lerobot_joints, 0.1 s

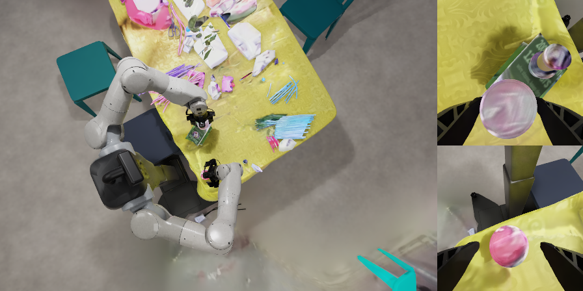R joints 15 -46 -43 -101 21 -30 64, 274 -150 76, -47 17 -87, 34 94 0, 81. L joints 145 71 -113 -98 -65 1 -38, 390 109 99, -10 -24 -96, -94 33 1, 64. Camera 324 -162 1429, 6 9 -99, 87 -49 1
{"right_j1.pos": 14.5, "right_j2.pos": -46.5, "right_j3.pos": -42.7, "right_j4.pos": -101.1, "right_j5.pos": 21.2, "right_j6.pos": -30.3, "right_j7.pos": 63.8, "right_grip.pos": 99, "left_j1.pos": 144.5, "left_j2.pos": 70.6, "left_j3.pos": -112.5, "left_j4.pos": -97.8, "left_j5.pos": -65.0, "left_j6.pos": 0.6, "left_j7.pos": -38.5, "left_grip.pos": 77}

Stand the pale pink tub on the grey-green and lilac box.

{"right_j1.pos": 14.5, "right_j2.pos": -46.5, "right_j3.pos": -42.7, "right_j4.pos": -101.1, "right_j5.pos": 21.2, "right_j6.pos": -30.3, "right_j7.pos": 63.8, "right_grip.pos": 100, "left_j1.pos": 144.8, "left_j2.pos": 70.6, "left_j3.pos": -112.5, "left_j4.pos": -97.8, "left_j5.pos": -64.5, "left_j6.pos": 0.2, "left_j7.pos": -37.9, "left_grip.pos": 100}
